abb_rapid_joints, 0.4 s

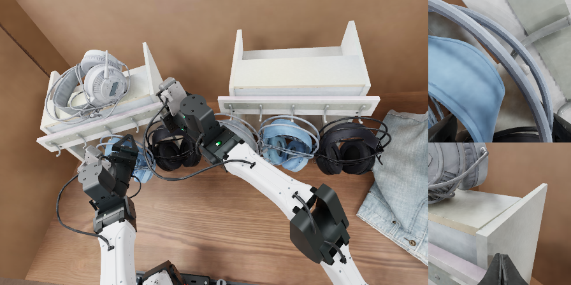R joints 50 126 119 7 0 -1, 433 259 394, 65 76 1, 76 -65 2, 0. L joints 30 58 38 9 20 -53, 339 384 300, 97 19 -17, 25 -52 82, 70. Camera -9 -15 859, 53 20 -82, 11 -98 -17
T_ROB_R: MoveAbsJ [50.2,125.7,119.3,6.9,0.3,-1.1], vmax, fine, tool0;
T_ROB_R: g_MoveTo 0.0;
T_ROB_L: MoveAbsJ [30.5,58.2,38.5,9.2,20.1,-53.1], vmax, fine, tool0;
T_ROB_L: g_MoveTo 69.6;

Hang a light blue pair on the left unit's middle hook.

T_ROB_R: MoveAbsJ [49.9,127.0,118.3,5.5,0.3,-0.5], vmax, fine, tool0;
T_ROB_L: MoveAbsJ [34.3,49.4,36.8,2.7,23.8,-52.5], vmax, fine, tool0;
T_ROB_L: g_MoveTo 70.6;
